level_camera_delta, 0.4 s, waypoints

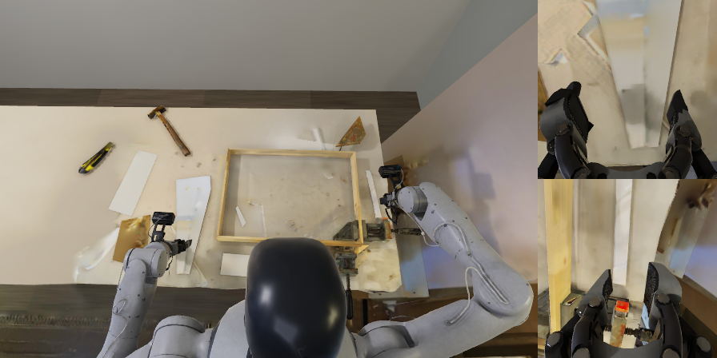R 424 1089 448, -8 92 38, 99 3 14, 37. L -343 1105 298, 4 87 49, 100 -2 -6, 88. Camera 1161, -1 90 44, 100 1 0

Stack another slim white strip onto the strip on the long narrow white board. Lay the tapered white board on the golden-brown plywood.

R482537544480506495498 L524537483482494503499
